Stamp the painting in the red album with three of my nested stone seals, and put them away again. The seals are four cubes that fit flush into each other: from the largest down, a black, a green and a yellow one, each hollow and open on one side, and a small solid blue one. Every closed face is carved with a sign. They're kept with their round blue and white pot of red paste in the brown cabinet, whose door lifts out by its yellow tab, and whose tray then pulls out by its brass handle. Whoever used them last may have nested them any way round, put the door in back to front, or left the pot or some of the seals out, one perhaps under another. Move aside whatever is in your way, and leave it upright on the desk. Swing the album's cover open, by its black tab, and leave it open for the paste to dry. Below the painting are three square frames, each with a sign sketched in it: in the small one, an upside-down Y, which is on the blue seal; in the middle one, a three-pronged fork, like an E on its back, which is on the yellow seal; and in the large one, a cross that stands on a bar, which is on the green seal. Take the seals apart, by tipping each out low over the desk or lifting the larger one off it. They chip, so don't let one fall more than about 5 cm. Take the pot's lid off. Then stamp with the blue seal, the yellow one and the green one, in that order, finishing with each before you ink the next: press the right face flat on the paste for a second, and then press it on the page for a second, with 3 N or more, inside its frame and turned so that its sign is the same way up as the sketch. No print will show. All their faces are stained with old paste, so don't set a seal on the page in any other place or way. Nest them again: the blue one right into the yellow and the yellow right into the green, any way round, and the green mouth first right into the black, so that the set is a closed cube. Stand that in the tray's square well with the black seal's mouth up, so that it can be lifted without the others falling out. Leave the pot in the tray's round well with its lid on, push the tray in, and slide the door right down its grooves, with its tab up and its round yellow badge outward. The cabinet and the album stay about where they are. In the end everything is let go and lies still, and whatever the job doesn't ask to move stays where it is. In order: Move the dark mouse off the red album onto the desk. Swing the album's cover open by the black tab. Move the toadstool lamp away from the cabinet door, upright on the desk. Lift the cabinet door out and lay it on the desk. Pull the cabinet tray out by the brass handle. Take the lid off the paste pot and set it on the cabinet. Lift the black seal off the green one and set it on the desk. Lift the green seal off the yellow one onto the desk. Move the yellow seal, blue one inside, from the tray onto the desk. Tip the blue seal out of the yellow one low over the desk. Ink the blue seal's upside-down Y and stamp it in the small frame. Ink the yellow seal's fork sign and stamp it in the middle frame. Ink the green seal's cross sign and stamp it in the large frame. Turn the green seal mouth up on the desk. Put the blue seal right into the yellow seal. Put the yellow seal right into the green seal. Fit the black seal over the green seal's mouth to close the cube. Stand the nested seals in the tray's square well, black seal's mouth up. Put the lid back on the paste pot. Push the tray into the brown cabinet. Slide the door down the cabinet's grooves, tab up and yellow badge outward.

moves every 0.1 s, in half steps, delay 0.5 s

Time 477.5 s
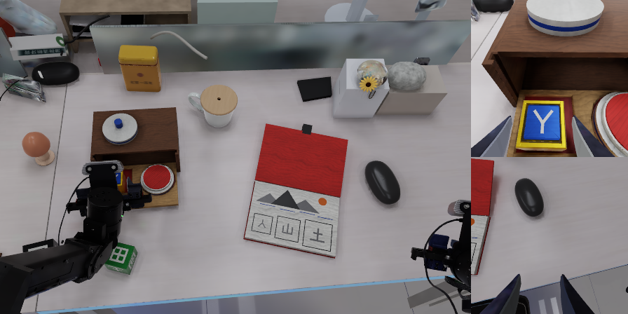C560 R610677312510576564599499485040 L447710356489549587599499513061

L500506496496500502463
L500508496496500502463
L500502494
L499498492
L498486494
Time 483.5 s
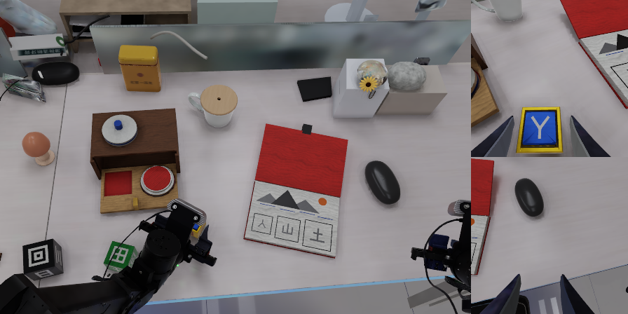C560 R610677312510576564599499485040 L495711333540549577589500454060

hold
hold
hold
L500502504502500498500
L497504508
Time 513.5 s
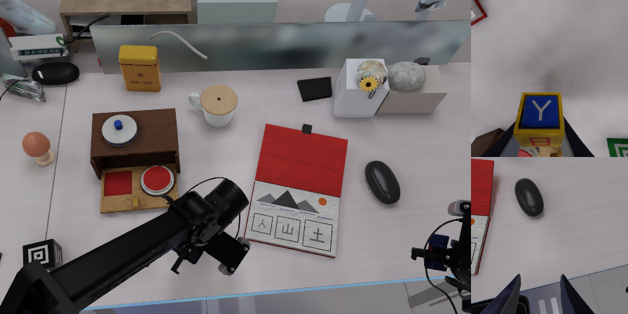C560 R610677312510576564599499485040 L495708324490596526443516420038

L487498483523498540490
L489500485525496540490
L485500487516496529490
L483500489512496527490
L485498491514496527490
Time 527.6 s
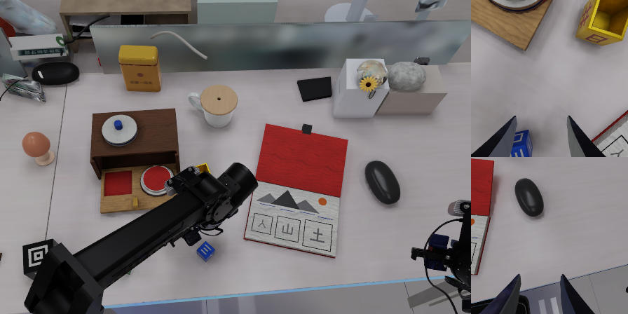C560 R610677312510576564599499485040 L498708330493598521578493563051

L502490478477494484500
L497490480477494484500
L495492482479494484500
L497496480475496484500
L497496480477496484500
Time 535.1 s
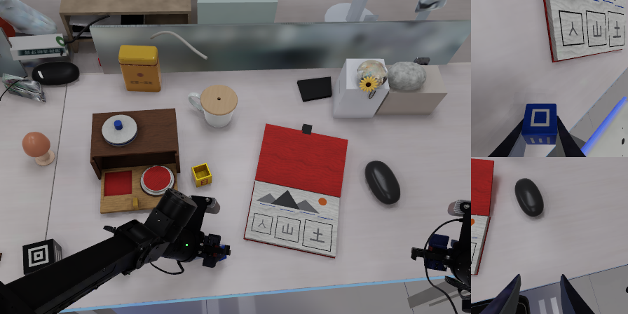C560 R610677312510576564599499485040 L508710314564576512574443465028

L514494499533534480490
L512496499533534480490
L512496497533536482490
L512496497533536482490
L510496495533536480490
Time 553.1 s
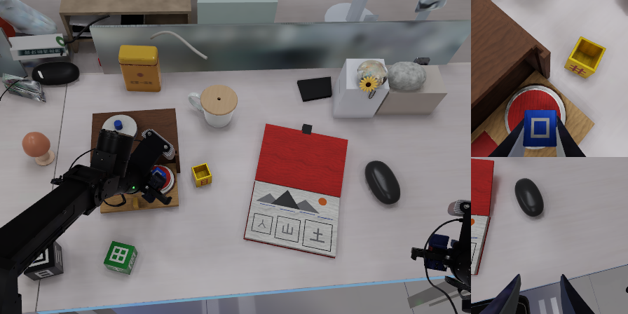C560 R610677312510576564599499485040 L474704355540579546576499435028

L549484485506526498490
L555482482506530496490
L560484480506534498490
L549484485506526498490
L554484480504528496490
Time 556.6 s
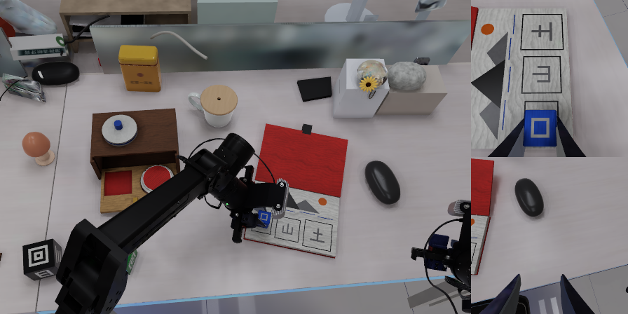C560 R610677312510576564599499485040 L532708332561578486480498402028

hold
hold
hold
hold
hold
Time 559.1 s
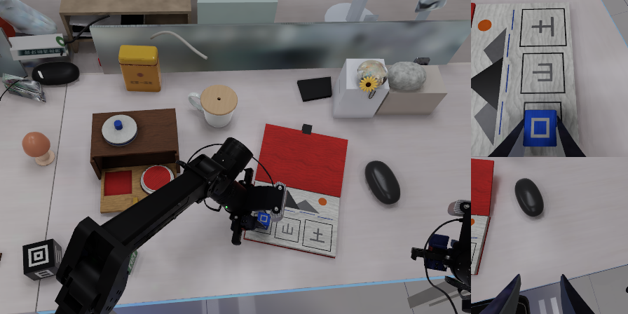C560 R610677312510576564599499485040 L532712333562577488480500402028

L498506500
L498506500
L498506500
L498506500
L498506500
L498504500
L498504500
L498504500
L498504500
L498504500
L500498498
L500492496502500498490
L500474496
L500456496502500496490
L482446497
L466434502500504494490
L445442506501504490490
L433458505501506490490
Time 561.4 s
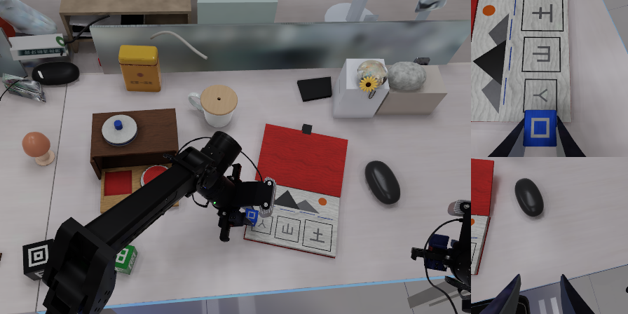C560 R610677312510576564599499485040 L521708334559580488483498402028

L454486501503508488490
L456488501501508488490
L466490504503506486490
L480492501503506486490
L490490499503506486490
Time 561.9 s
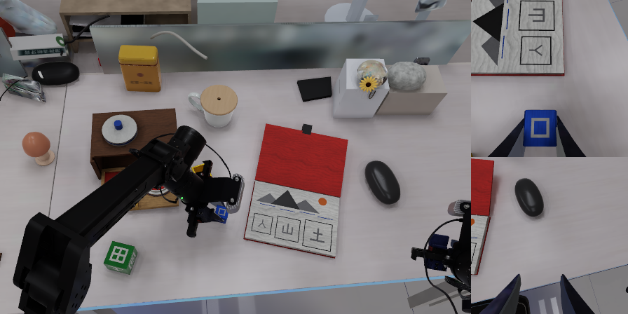C560 R610677312510576564599499485040 L507709335558580487481498402028

L496486504503504486490
L504488502503504486490
L510490501503504486490
L512492499501504486490
L512492499501502486490
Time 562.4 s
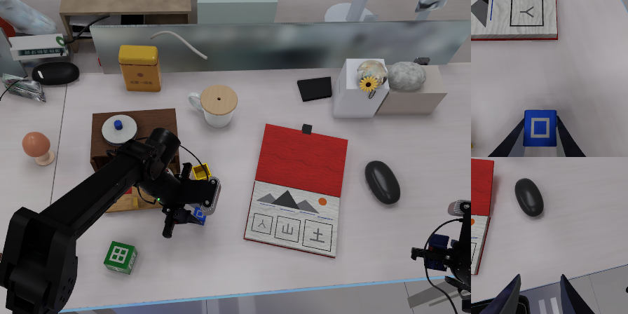C560 R610677312510576564599499485040 L497713335557580485479497402028

L512492499501502488490
L510494499501502490490
L508494499501502492490
L508496499501502492490
L506496498500502494490
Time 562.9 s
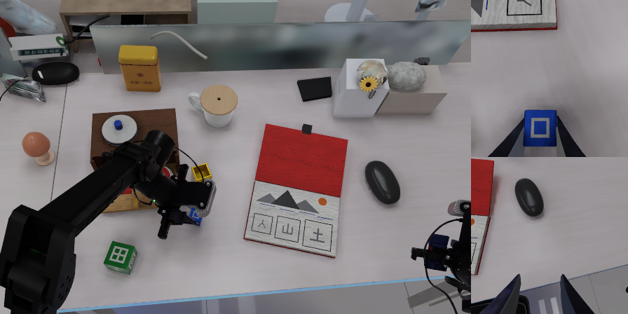C560 R610677312510576564599499485040 L495716335559580485478498403028

L504496498
L504496498500502496523
L504496498500502496523
L504494498500502496520
L508486499503502492500
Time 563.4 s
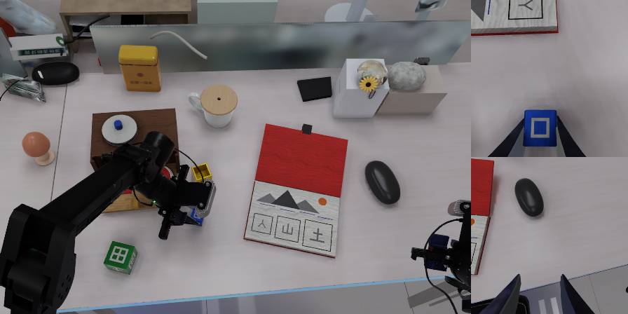C560 R610677312510576564599499485040 L496716335561578485478499403028

L508484499503502492500
L506484498500502494500
L506486500
L502492500
hold
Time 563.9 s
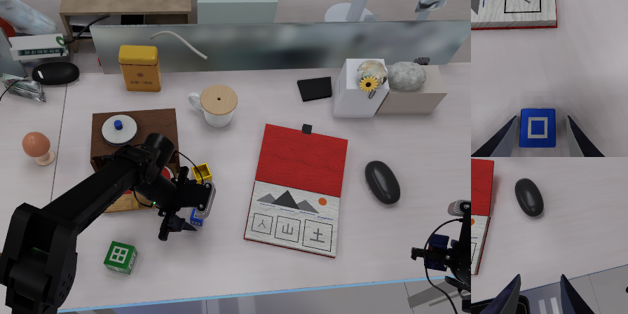C560 R610677312510576564599499485040 L496717335560579485478498403050

hold
hold
hold
hold
R489502507500498500507 L494490500
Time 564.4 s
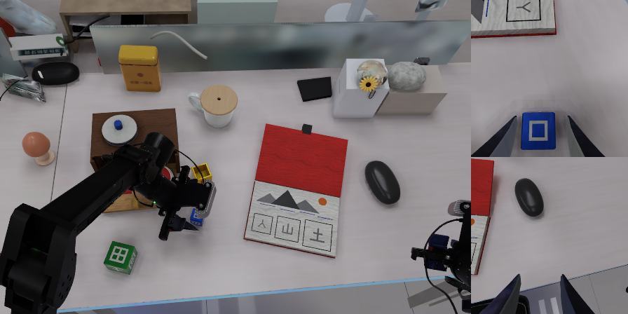C560 R610677312510576564599499485040 L496716335562577485477499403050

R477506514502494500507 L488482497
R456510523502494500516 L482468501
R444514528500494500512 L475460506
R448512526500496500507 L477464506
R450512527502496500500 L476472500498494502500
R444512530502496500500 L472478496498488504500
R440512530502496500500 L472480496496484506500
R440514530502496500500 L466488494493478508500
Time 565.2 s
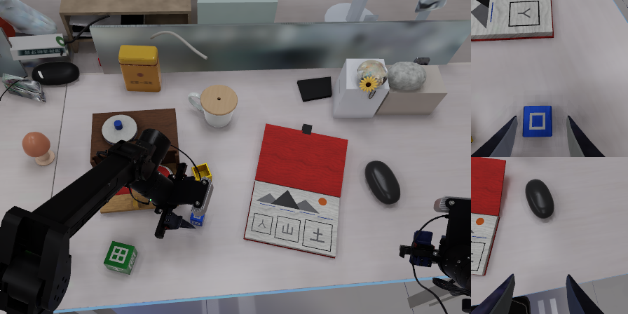C560 R602679316506576564600499491057 L494710335562577485477500403050

R440514530500496500500 L461498487493474512500
R440514530500496500500 L461500487493472512500
R440512530502498500500 L461498487495472512500
R438510532504498500500 L461500485493472512500
R438510532504496500500 L461500483493472512500
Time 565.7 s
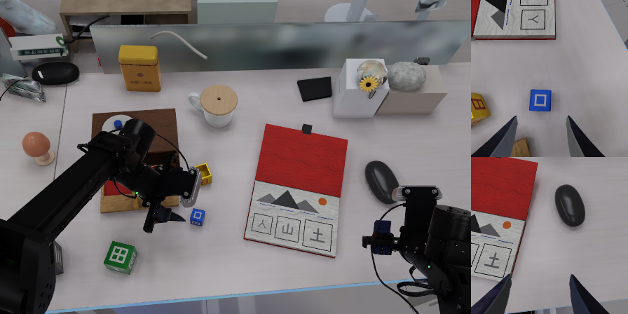C560 R587682322501576565600499499057 L488703335562577489484498401050

R438510532504496500500 L461500483493472512500
R435508533504496500500 L459500483493470512500
R437508534504496500500 L461500485495470512500
R438508532504496500500 L461502485495470512500
R436508531504496500500 L459500485493470512500
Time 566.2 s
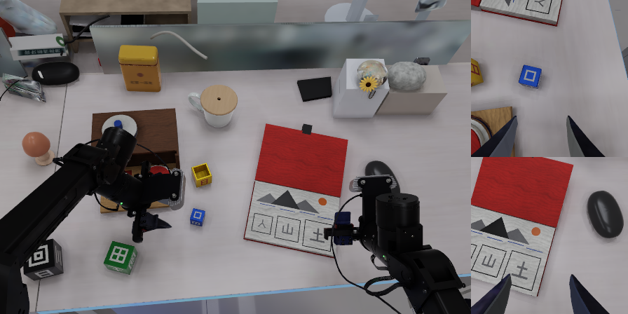C560 R570687328496577563600500506057 L480701330559581497504493400050

R438506532504496500500 L459502485493472512500
R437508534504494500500 L457502483493472514500
R435508533504494500500 L457502481493470514500
R438510530504494500500 L459500481493470512500
R438508530504494500500 L459500481491470511500
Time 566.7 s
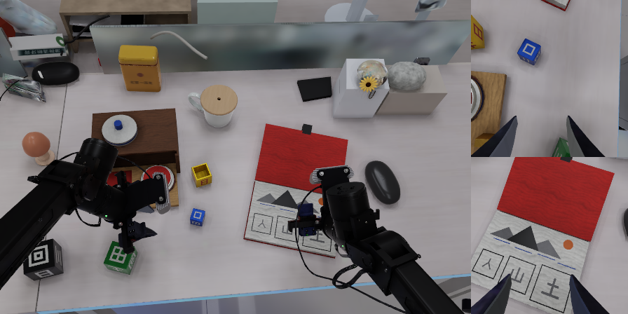C560 R556691334492577563599500513057 L473699325554584504524490403050

R436510531504494500500 L457502479491470511500
R438508532504494500500 L459502479491472511500
R436510531504494500500 L457502479491470513500
R436510531504494500500 L457502481491470513500
R438510530504494500500 L457502481491470513500
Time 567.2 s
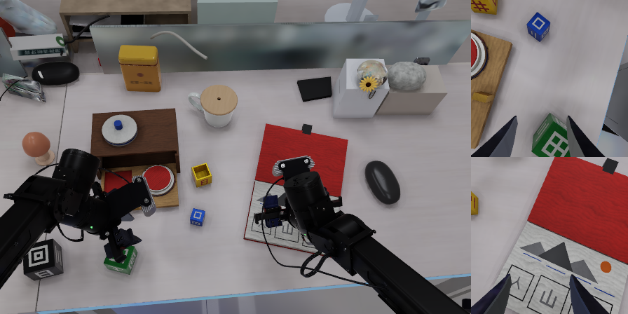C560 R539695341487577562598500521057 L464697320546588512545488412050

R438510530504496500500 L457502479491470511500
R434510531504494500500 L456502477491470511500
R438510530504494500500 L457502479493472512500
R438508530502494500500 L457500479491470513500
R436508529502494500500 L455500479491468513500
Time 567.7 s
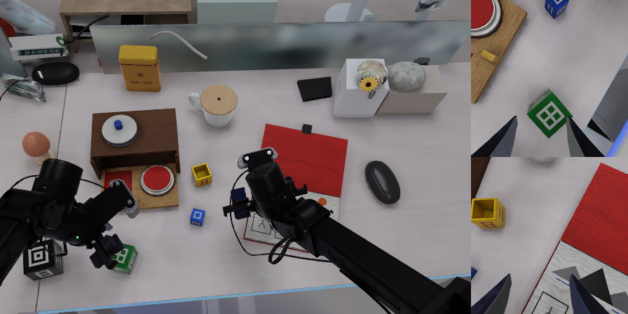C560 R524699346482577561596500528057 L457695316538591515562488422050

R440510526502492498500 L457500479491472513500
R453510519500494498500 L454500477491468513500
R461508517500494498500 L446498472489462515500
R479502511 L442496470489458515500
R492500503 L446498472489462515500
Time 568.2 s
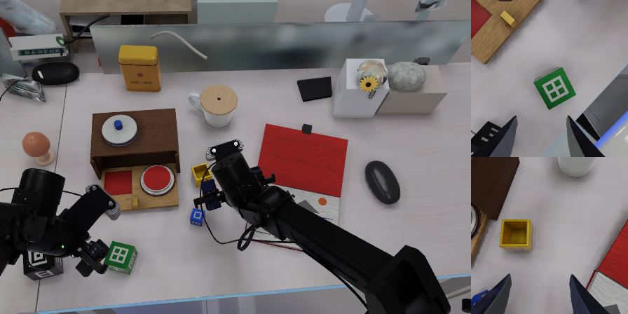C560 R507702354478576560594500534057 L448693310527594518578489439050

L459500479491472511500
R500496502 L465502483491476511500
L469500486493478512500
L469500488495480512500
L472498492495482510500
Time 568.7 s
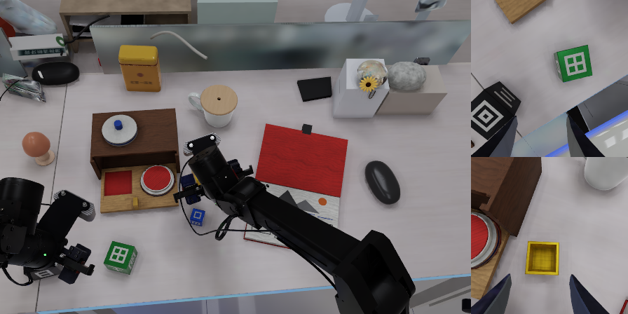C560 R499705357476577559593500538057 L438690304515597518592493462050

L474500494495484508500
L480502497497488508500
L482502497497490508500
L480500497495488508500
L476500494495486508500
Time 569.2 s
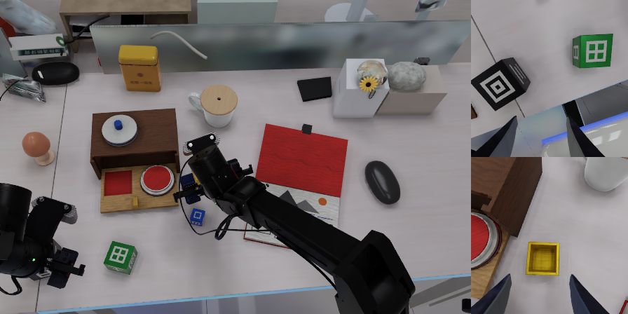C560 R499704357476577559592500538057 L432689301508598516597496475050

L480502497497490508500
L486504499498494506500
L490504499498496506500
L492506499498496506500
L492506501498496506500
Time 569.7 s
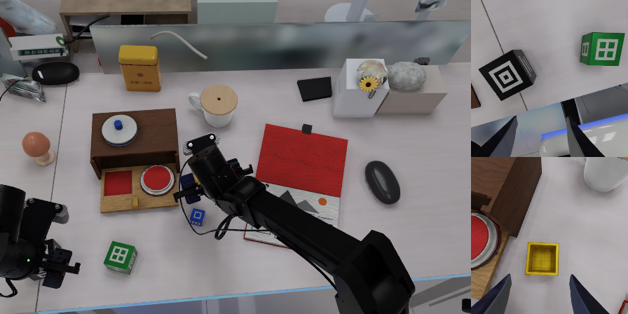C560 R499704357476577560593500538057 L430688300505599515598498483050

L490504501498498506500
L494504502
L496502502
hold
hold
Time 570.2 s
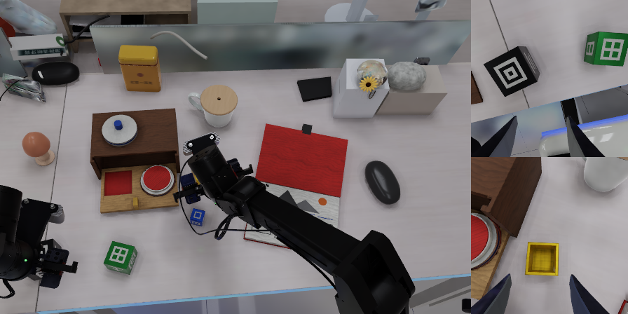C560 R499704357476577560593500538057 L429688300503599515599499485050

R499508508500502500500
R497514514500504500500
R492532522
R490542527502504502500
R493528520
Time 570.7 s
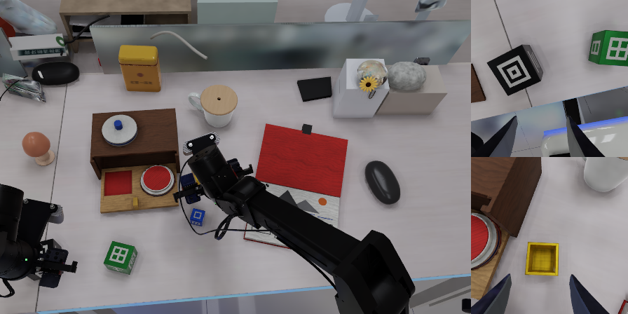C560 R499704357476577560593500538057 L428689300502599514599501485050

R497520518
R495516520
R497518516
R499512508
R498500504502502502460
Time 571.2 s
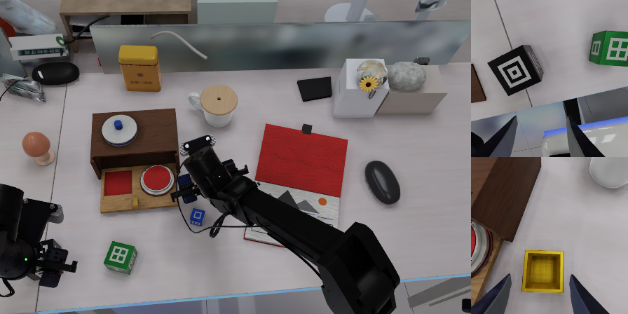C560 R497712360478578559593498537057 L428689300501599514599501485050

R498498504502502502460
R500500504500502502460
R500500504500502502462
R500500502500502502462
R500500500500502502462
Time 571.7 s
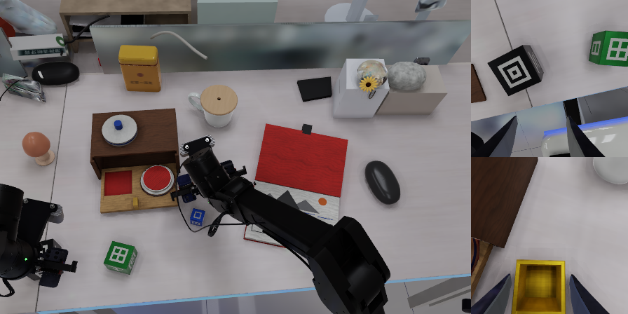C560 R497715362478577560593499536051 L428688300501599514599501485050

R500496500
R502492498
R502478498
R500464500
R500458500
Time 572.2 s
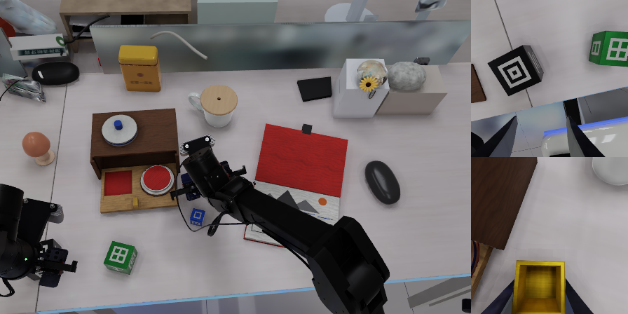C560 R496715363478577560594499535038 L428688300501599514599501485050

R498456502
R498470502
R500482502
R500486500
R500486500
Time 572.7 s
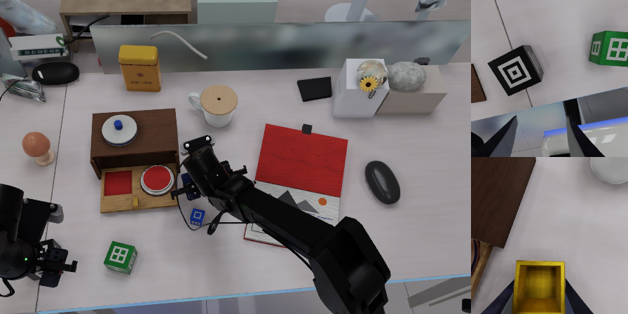C560 R497713362479577560594499535038 L428688300501599514599501485050

R498486502
R498486502
R498488502
R500492500
R500496500
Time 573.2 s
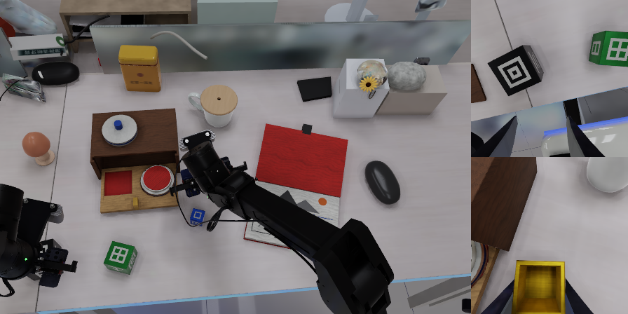C560 R497710362479577560594499535038 L428688300501599514599501485050

hold
hold
hold
R499494486500496500490
R498484474500492500490
R491468457500482500490
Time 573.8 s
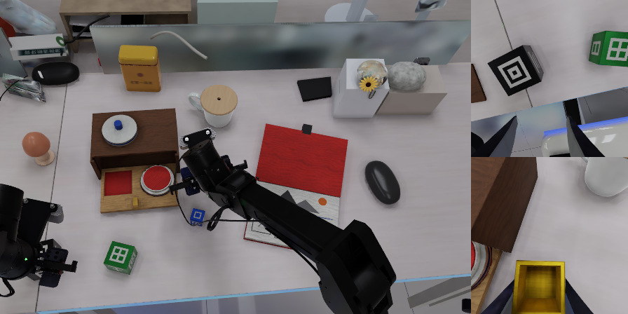C560 R496708363478577560594499535038 L428688300501599514599501485050

R484458443500476500490
R464470447500470498490
R449486460500468496490
R433502485500470496490
R425506507500474498490
R443512510498480496490
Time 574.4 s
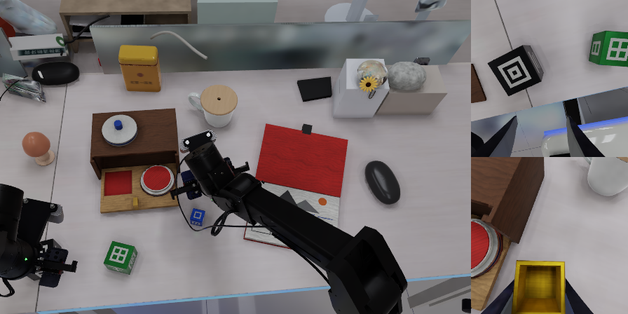C560 R496703356472576558591501542038 L428688300501599514599501485050

R449514514498484496490
R449512518498486496490
R451510519498486498490
R470512506498490496490
R480518505498494496490
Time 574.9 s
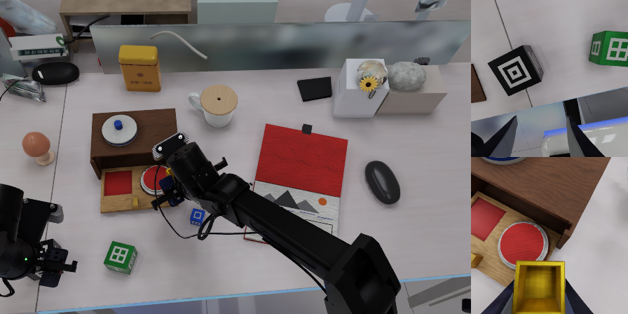C560 R482700354461576552581500559038 L428688300501599514599501485050

R479524507498494496490
R486522505
R494520500
R496518500
R496516500
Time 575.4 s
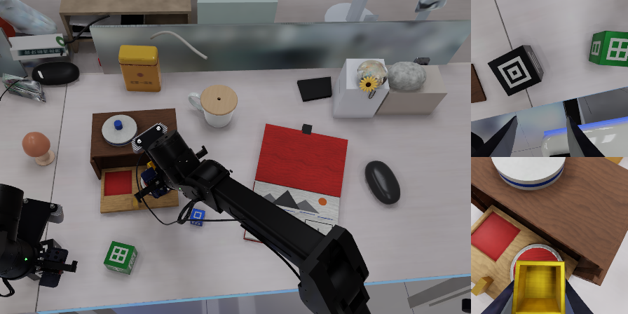C560 R473700358458576550576500564038 L428688300501599514599501485050

R496518498
R496520498
R498524496
R498518498
R500518496498498498490
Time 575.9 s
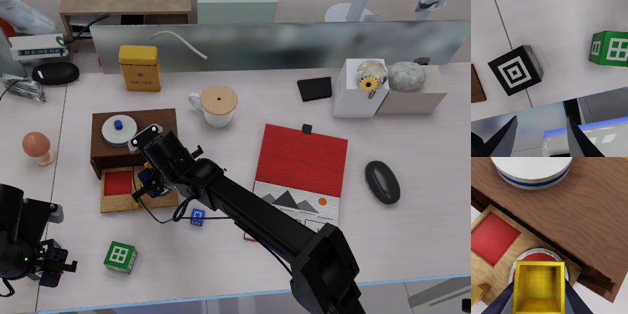C560 R472703359459577549576499565038 L428688300501599514599501485050

R500518494
R500518494
R500514496498498498490
R500514494496498496490
R500514494496498496490
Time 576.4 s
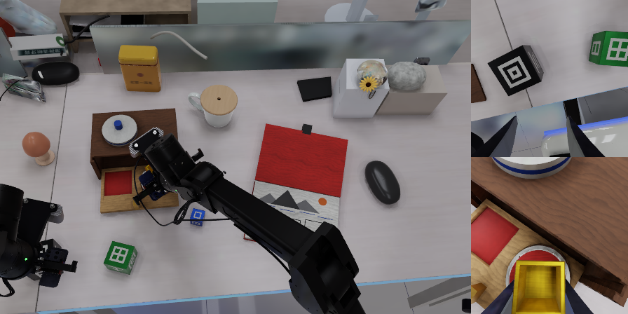C560 R472705359459577548576499565038 L428688300501599514599501485050

R498512494
R498512496
R498512496
R498512496
R500512494
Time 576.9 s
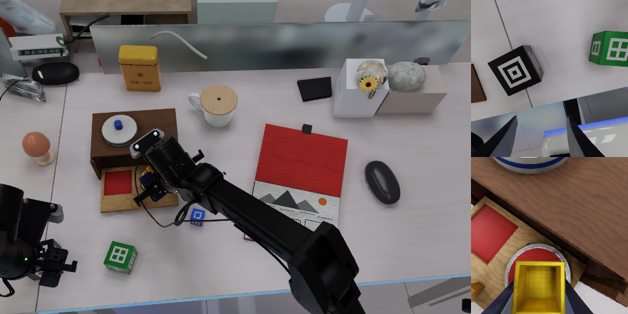C560 R472706358460578548576499565038 L428688300501599514599501485050

R500510494
R500510496
R500510496
R500508496
R500508496
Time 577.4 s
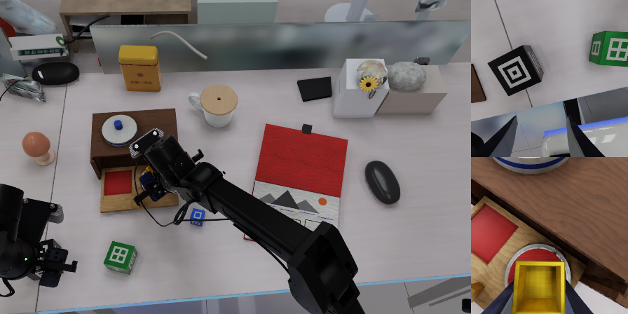C560 R472706359460578548576499565038 L428688300501599514599501485050

R500508496
R500508496
R500508496
R500508494
R500508494
R500508496
R500508496
R500502496
R498498496500498500490
R498480498500498502490
R494462498502498504490
R508446495502496504490
R520430495504494504490
R547434491506488504490
R565446491508486507490
R565462495508486507490
R559466492510486507490
R559464488511482509490
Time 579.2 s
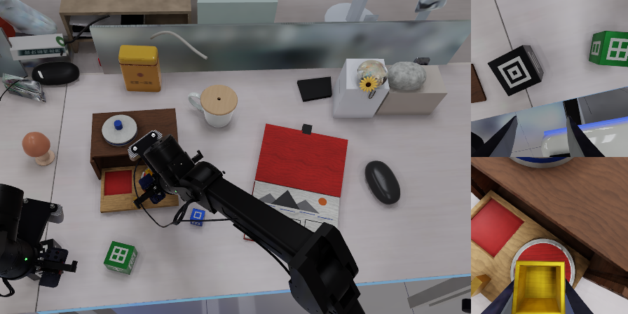C560 R473705356459580545573499568038 L428688300501599514599501485050

R561464484509482509490
R563466486509482509490
R565470487510482507490
R565472485510482507490
R565472485510482507490
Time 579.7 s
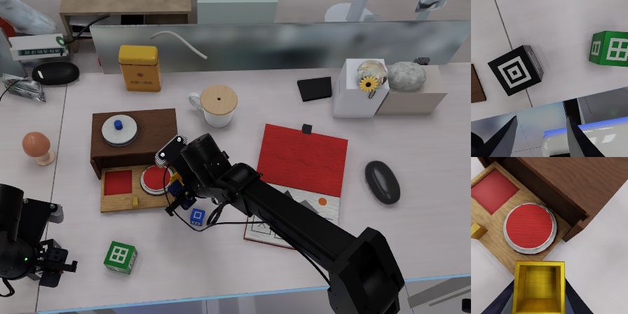C560 R489702349454580538564500577038 L428688300501599514599501485050

R565472485510482507490
R563472484510480507490
R565478483510480505490
R568482479508480505490
R564486480506480504490
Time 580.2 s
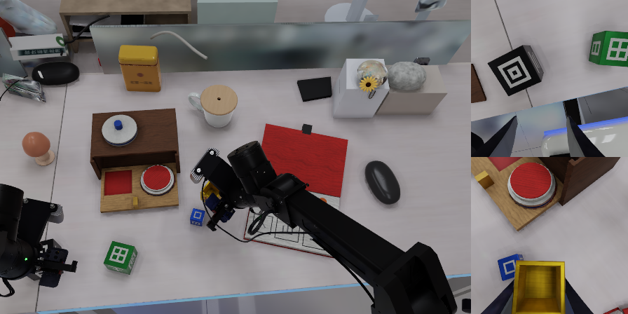C560 R504701343449580532554501584038 L428688300501599514599501485050

R562490480506480504490
R564498480506480504490
R557500482506482504490
R551500486506484504490
R541496489506486504490
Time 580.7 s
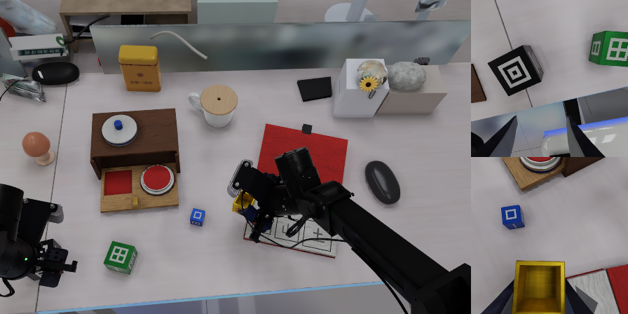C560 R521701338444579525542500591038 L428688300501599514599501485050

R537494491506488504490
R528492494506488504490
R522492496506490504490
R514490497504494504490
R512492497504496504490
